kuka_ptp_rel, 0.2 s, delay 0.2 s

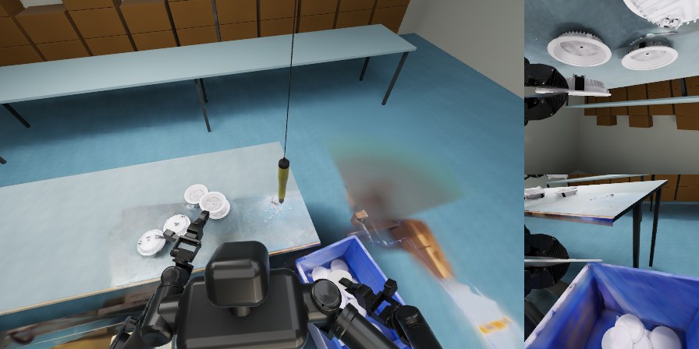R joints 96 -40 -52 -117 -123 38 22, 133 -414 8, 66 46 -59, -52 -30 -80, 2. L joints 20 38 -6 -135 115 -9 22, 470 200 125, 93 -32 -20, 17 -12 98, 5. Camera -119 -64 1130, 63 -2 -78, -7 -100 -3

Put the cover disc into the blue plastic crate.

R: PTP_REL {A1 0.08, A2 -1.88, A3 0.61, A4 5.53, A5 -0.39, A6 -0.06, A7 -0.87}
R: GRIP(0.0)
L: PTP_REL {A1 -1.27, A2 -3.62, A3 -2.74, A4 1.18, A5 -3.54, A6 -2.72, A7 0.58}
L: GRIP(0.0)
